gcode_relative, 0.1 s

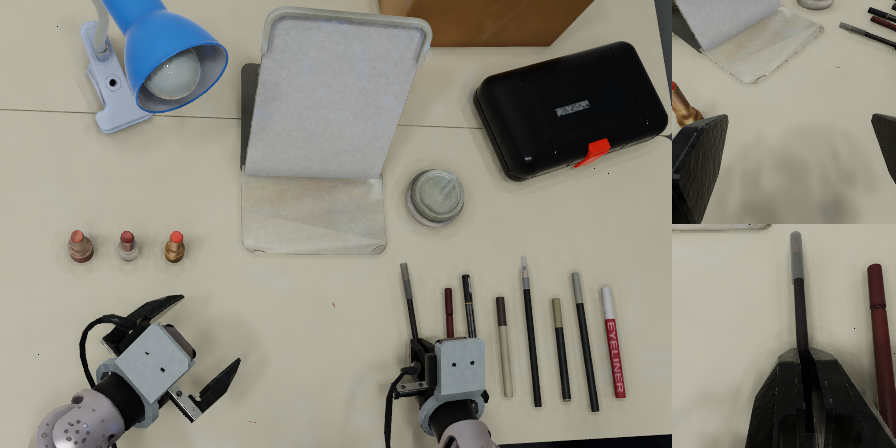R 265 -101 10, 79 10 -60, 12 -99 -1, 7. L 265 153 91, 61 -68 -40, -74 -67 1, 82. Camera 142 206 874, 29 -23 -93, -2 -97 23

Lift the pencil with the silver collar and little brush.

T1 G91 G1 X0.2 Y0.9 Z4.0 A0.0 B0.0 C0.0 S0.0
